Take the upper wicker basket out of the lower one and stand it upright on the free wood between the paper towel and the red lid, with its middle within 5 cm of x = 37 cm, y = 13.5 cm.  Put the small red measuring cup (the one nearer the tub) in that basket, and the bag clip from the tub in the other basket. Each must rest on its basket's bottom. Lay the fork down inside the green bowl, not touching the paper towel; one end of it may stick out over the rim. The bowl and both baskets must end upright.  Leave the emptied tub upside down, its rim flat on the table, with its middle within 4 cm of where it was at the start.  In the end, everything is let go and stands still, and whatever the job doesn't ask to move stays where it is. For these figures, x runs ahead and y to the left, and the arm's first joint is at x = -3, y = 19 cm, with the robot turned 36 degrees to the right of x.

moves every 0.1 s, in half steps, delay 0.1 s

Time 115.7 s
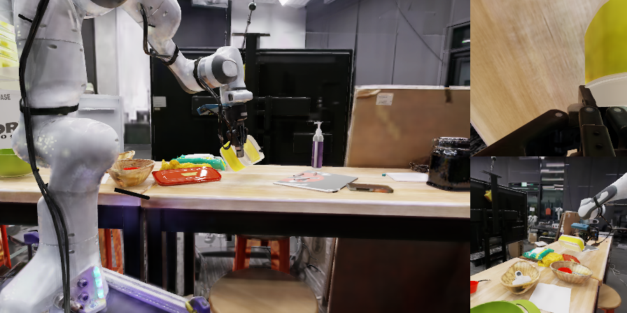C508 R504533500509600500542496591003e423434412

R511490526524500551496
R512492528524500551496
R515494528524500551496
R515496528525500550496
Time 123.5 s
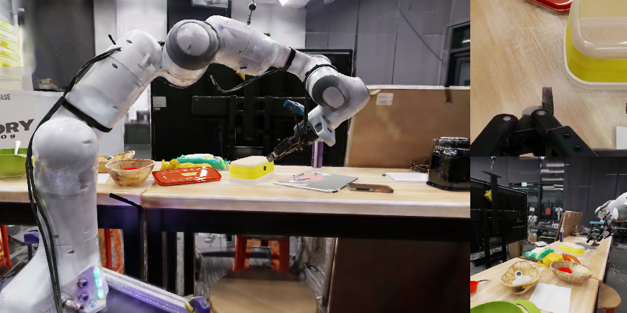C508 R529534494431564533546504589059e469465432

hold
hold
hold
hold
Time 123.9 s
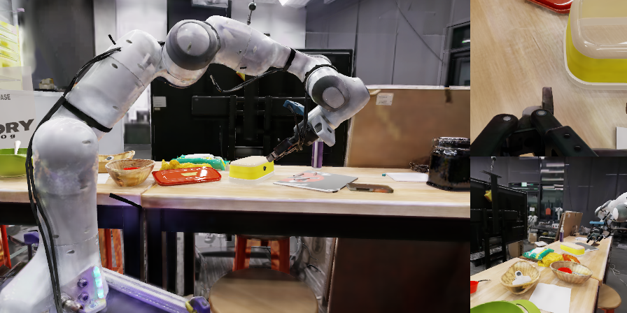C508 R529534494431564533546504589059e469465432

hold
hold
hold
hold
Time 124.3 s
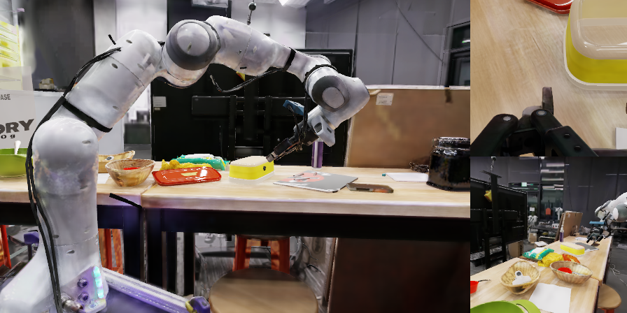C508 R529534494431564533546504589059e469465432

hold
hold
hold
hold
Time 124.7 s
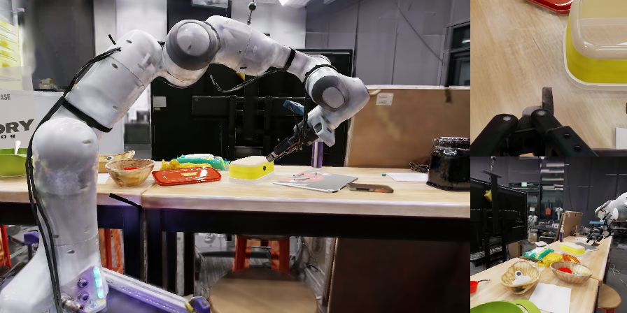C508 R529534494431564533546504589059e469465432

done
